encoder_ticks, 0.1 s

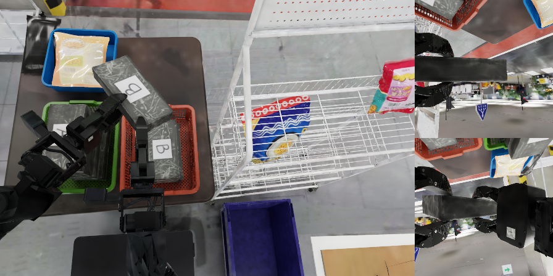R joints 19 -18 36 -122 77 38 -1, 444 -115 194, 99 6 -9, 10 -18 98, 50. L joints -12 22 -45 -109 108 -8 22, 508 -70 196, 75 -60 -27, 15 -24 96, 48. Camera 171 -218 867, 32 -10 -94, -5 -99 9
2260,1843,2452,660,2927,2485,2035,50,1910,2298,1538,812,3277,1958,2302,48

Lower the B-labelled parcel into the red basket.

2264,1836,2450,655,2922,2480,2033,79,1910,2298,1538,810,3277,1958,2304,5
